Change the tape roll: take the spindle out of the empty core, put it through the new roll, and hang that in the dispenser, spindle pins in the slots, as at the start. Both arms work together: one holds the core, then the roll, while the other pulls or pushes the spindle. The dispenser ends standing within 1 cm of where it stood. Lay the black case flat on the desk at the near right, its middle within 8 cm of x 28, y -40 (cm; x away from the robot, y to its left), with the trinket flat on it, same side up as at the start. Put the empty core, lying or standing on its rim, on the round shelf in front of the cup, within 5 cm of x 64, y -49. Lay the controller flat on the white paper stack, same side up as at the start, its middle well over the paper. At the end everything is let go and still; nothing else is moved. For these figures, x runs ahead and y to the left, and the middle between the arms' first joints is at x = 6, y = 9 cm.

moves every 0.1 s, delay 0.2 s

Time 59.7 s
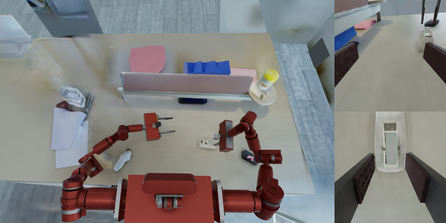C566 R574779329479598502510500599036e628753301 L506771354593531519519504402079e385761298

R499494501 L455511502484490527500e502476527
R500497500 L458510496483491526500e508474529
L459510490481491526500
L458505485482491526500
L458503480483491527500
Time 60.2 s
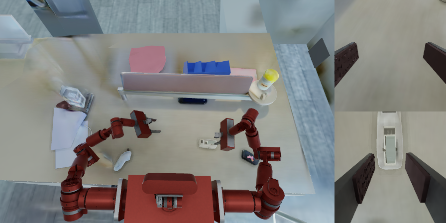C566 R574776329479598502511500599036e626751304 L483779353562576516539488409079e383750310

L458500474483491527500e525479521
L458498468482491526500e528487515
L458498461482491526500
L458496459482491526500
Re505497501 L457496457482491526500
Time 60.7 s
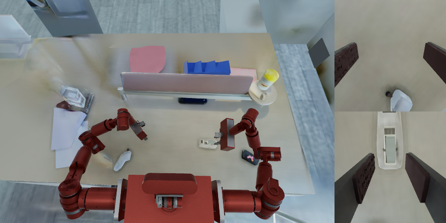C566 R574775329479598502511501599036e626751304 L459780338515599492563484424079e393737322

Re505497501 L458496456482491526500e520510498
L461497459483492524500e516515494
L466498461483493521500
L477498475489495513500
L488499488495498507500
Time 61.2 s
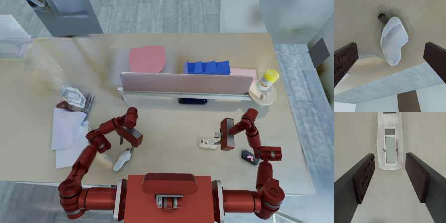C566 R574775329479598502511501599036e627750305 L436778315473587459580496440079e402737323

L495500495498499503500
hold
hold
hold
hold
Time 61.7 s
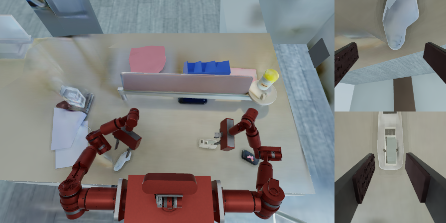C566 R574775329479598502510501599036e627750305 L431777310466580451582500443079e401739322

L501504499500499500495
L501507498501499499495
L500516494501497500500
L499524489500495500500
L498524487500496500500
L497523488500497500500
L496520489
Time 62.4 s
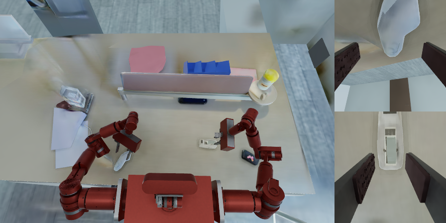C566 R574775329479598502510501599036e627750305 L431785307469581450585500447075e399743319

L494516490
L495514491e498516487
L495512492e500516487
L497508495
L499504498
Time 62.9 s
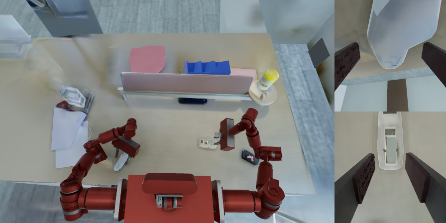C566 R574775329479598502510501599036e627750305 L428795301469581450586501449075e395750313

L500501499500501500492
L500500500500501500492
L500500500500500500483
L500500500500500500483
L500500500500500500483
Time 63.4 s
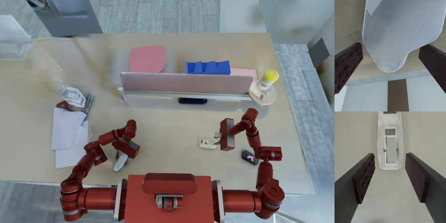C566 R574775329479598502510501599036e627750305 L428796301470581450586500449063e395752311

L500500500500500500483
L500500500500500500483
L500500500500500500483
L500500500500500500492
L500500500500500500492
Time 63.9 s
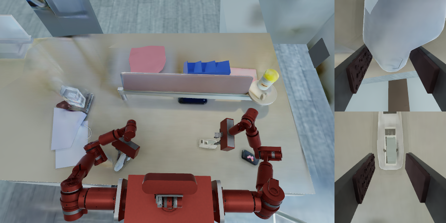C566 R574775329479598502510501599036e627750305 L428796301469581450586500448045e395752311

L500500500500500500492
hold
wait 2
L500495501
L499490502
L494482503
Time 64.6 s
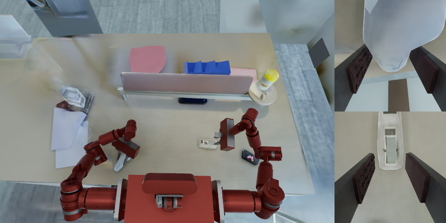C566 R574775329479598502510501599036e627750305 L428796300469581450586500448045e394752312

L489476503
L475481507
L462488512
L449494515e452478498
L440499518e445474494
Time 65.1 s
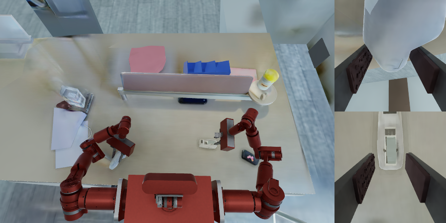C566 R574775329479598502510501599036e627750305 L420787303469581449586500448045e388747313

L437500519
L439500518501498501490
L440500517
L439499517
L438499518e469474487
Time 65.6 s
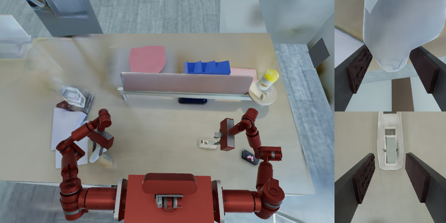C566 R574775329479598502510501599036e627750305 L388786313469581449586500448045e364737309

L438499518e474475489
L438499517
L439500516
L450502514
L461505511
